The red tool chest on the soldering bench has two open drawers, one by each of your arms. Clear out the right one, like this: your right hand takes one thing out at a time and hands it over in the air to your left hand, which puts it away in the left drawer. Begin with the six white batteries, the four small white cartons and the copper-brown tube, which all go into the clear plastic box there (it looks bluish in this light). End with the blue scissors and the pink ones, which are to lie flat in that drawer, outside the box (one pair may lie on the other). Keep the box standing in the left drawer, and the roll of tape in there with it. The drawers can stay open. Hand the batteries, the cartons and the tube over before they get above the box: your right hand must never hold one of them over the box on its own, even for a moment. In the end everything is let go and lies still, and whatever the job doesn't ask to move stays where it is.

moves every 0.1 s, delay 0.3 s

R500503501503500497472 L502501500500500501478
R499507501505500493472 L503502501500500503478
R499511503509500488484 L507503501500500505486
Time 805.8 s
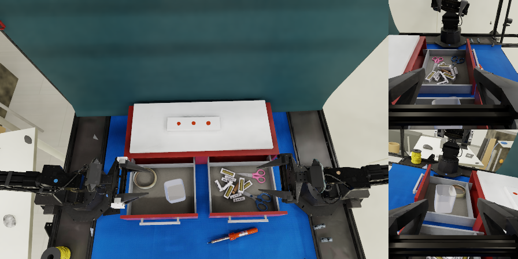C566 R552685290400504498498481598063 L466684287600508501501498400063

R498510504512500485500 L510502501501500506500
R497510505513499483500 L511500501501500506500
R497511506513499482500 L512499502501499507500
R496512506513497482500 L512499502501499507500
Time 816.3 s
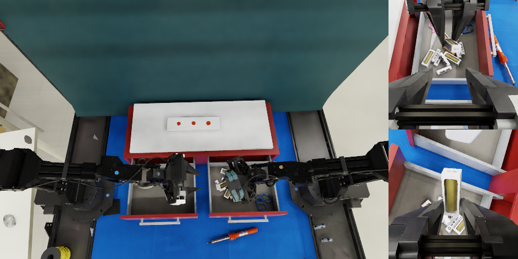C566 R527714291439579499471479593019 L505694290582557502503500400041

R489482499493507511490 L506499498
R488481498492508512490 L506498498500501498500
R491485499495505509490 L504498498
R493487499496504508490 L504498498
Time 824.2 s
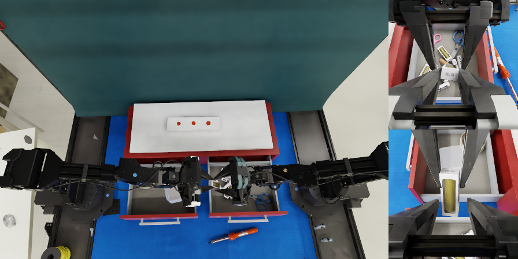C566 R518703289418557499499500600036 L517697289585553502502500400018

R505503499500499499500 L494499501
R511507499501499498500 L489496500500499502490
R520514502504497491500 L480501501499498510490
R528519503507495485500 L473508501498498517490
R531521505509493481500 L472511501497498521490
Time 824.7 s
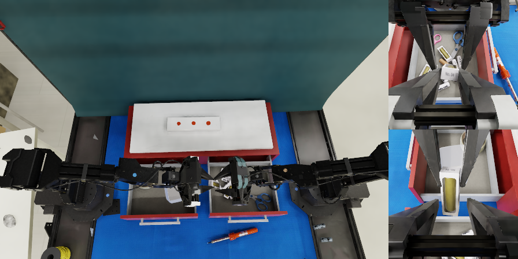C566 R519703289418557499498500600036 L517697289585553502502500400018

R531521506509492480500 L474508503497497521490
R531521506508491479500 L475508503497496522490
R529519507507491480500 L475509503497496522490
R527516506506491481500 L476509504497496522490
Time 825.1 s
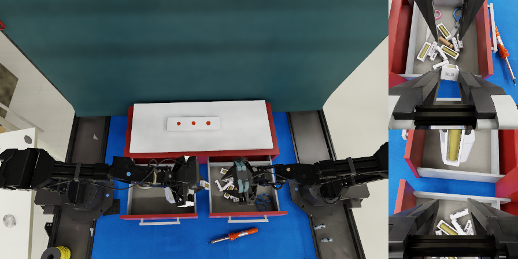C566 R527709290430571499490492599036 L508699288573568502504498400018

R527517506506491480500 L476511504497495523490
R527518506505491480500 L476514505498494523490
R528520506504490479500 L476514506498494523490
R528521506503490479500 L475515507498494523490
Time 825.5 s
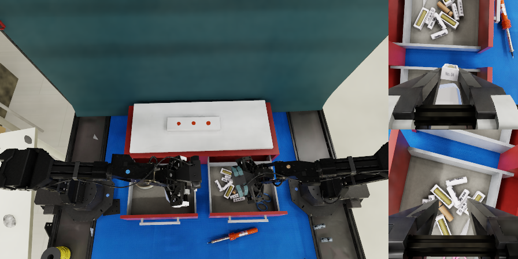C566 R537716292449586500476486596036 L500701288554584500507496400018

R528521506502490479500 L475514507499494524490
R527522506501489479500 L476515507499493524490
R525523505500490480500 L478514506499494522490
R519517504500493486500 L484512506499495516490
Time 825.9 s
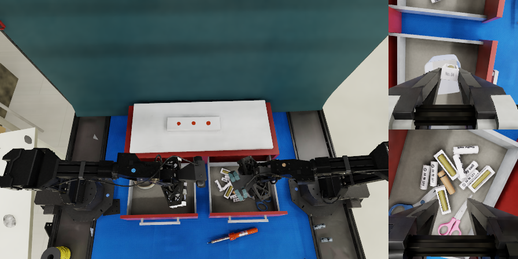C566 R546723294472596500460488591036 L491705288530595500513496401018

R512516502499496491500 L488514506500496511490
R508517502499498495500 L493514505500496507490
R507518502499499496500 L493515505500497506490
R507517501500499496500 L493515505500497505490
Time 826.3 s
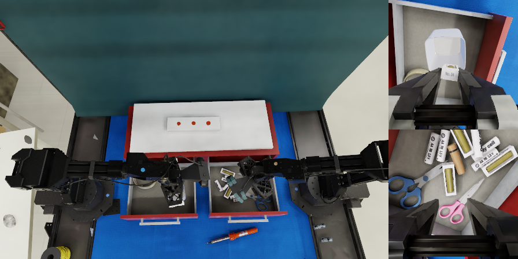C566 R553730296491600499449496586036 L485709288509600499518498402018

R508515500500499496500 L492515504500497505490
R508513500499499497500 L493515504500497505490
R508512499499499497500 L493514504500497505490
R508512500499499497500 L493514505500497505490
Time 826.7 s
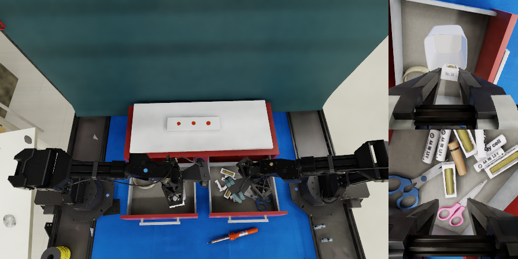C566 R554734296494600499448498585036 L484711288506600499519498402018

R508512500499499496500 L493514505500498505490
R507510500 L494512504500498505490
R507507500 L494509504500498504490
R507505500 L494507504500498504490
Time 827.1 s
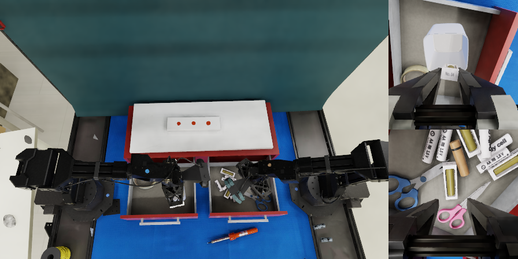C566 R554737296496600499447499585036 L483714288503600499520498402018

R506504500 L494507504500498504490
R506504499 L494507505500498503490
R506504499 L495507505500498503490
R505503500 L495505504500498503490
R503502500 L497503503
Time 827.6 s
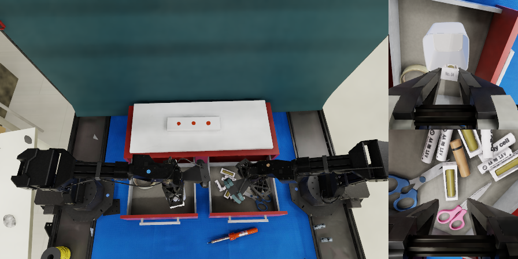C566 R555738296497600499446500584036 L483715288502600499520499402018

R502501500 L499502500
hold
hold
hold
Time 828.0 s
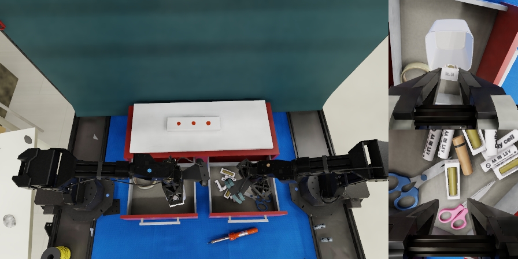C566 R556739296498600498447501585036 L482716289500600499522499402018

hold
R500502500 L499502500
R500505500500499501500 L499505500
R500507500 L499507500
R499507500500498500500 L500507500
R499508500 L500508500
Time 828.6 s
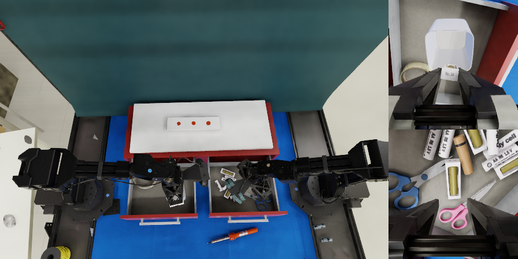C566 R556740296499600498446501584036 L481717289499600499522499402018

R500508500 L500508500
R499508500 L500507500
R499508500 L501508500
R499507500 L501507500
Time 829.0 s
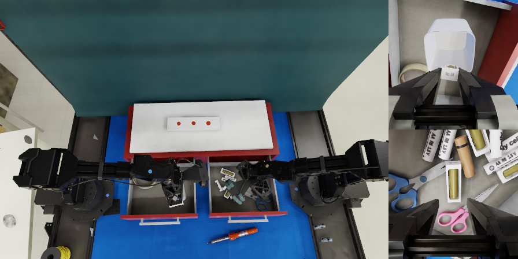C566 R556742296499600498445501583036 L481719289499600499522499402018

R499507500 L501508500
R499508500 L501508500
R500507500 L501507500
R500507500 L500508500
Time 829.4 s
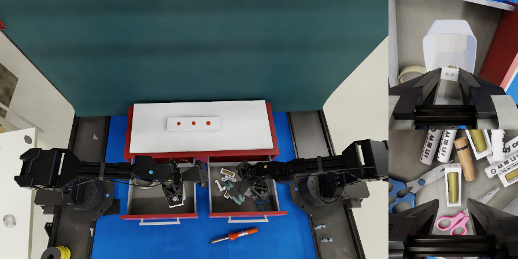C566 R556744296499600498445501583036 L481722289499600499522499402018

R500507500 L501508500
R500507500 L501507500
R500508500 L500508500
R500508500 L501508500
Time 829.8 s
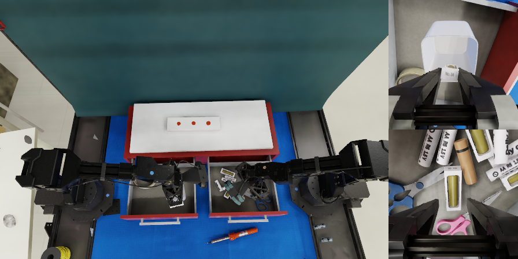C566 R556747296499600498445501583036 L481724289499600499522499402018

R499507501 L501507500
R500505500 L501508500
R500502500 L501508500
L501508500
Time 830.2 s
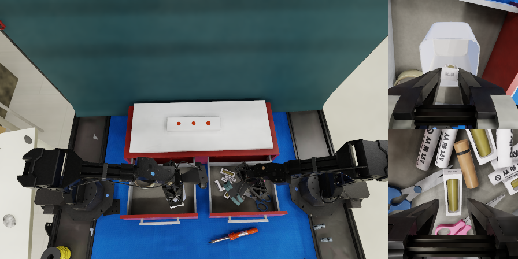C566 R556749296499600498445501583036 L481727289499600499522499402018

L501508500
L501508500
L500507500
L500508500
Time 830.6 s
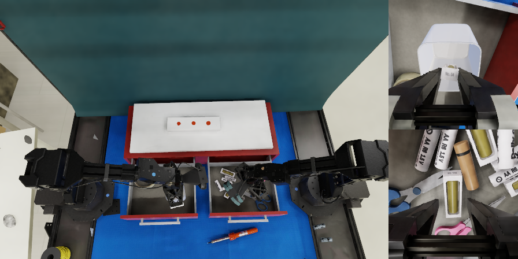C566 R556750296499600498445501583036 L481730289499600499522499403018

L500508500
L501507500
L501508500
L501508500
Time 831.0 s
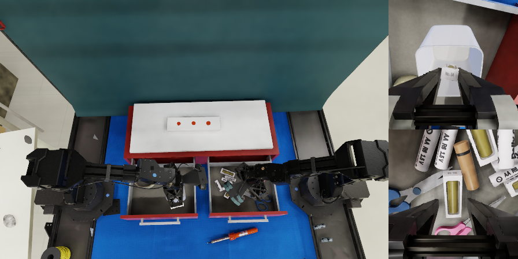C566 R556750296499600498445501583036 L481732289499600499522499403018

L500508500
L501508500
L501508500
L501507500
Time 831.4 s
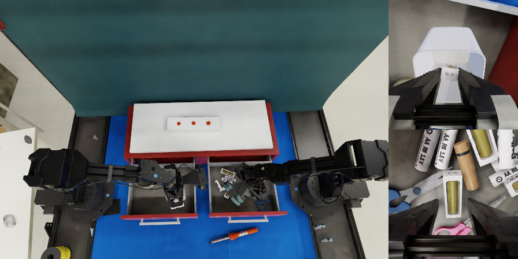C566 R556750296499600498445501583036 L481735289499600499522499403018

L500505500
L500503500
hold
hold
